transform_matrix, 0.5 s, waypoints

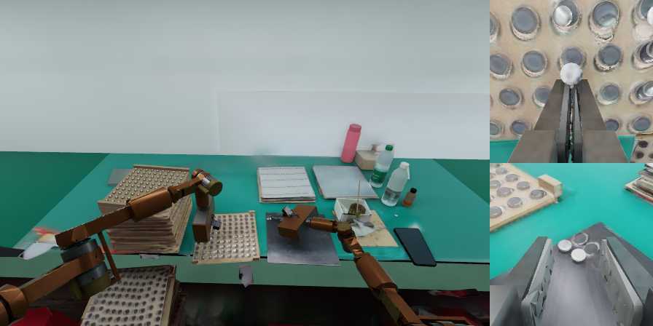R 852 -126 34, 58 69 -42, 77 -64 1, 21. L 744 142 40, 1 -1 -100, -100 4 -1, 0. Base. Camera 158 0 742, 84 0 -54, 1 -100 0
right matrix: 0.263 0.770 0.581 0.852 0.333 -0.638 0.694 -0.126 0.906 0.011 -0.424 0.034; gripper: 0.021
left matrix: -0.039 -0.999 0.010 0.744 -0.999 0.039 -0.007 0.142 0.007 -0.010 -1.000 0.040; gripper: 0.000
base: 0.000 0.000 0.000

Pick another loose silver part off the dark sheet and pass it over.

right matrix: 0.264 0.770 0.581 0.856 0.332 -0.638 0.695 -0.123 0.906 0.010 -0.424 0.029; gripper: 0.019
left matrix: -0.039 -0.999 0.011 0.744 -0.999 0.039 -0.005 0.142 0.005 -0.011 -1.000 0.034
base: 0.000 0.000 -0.001
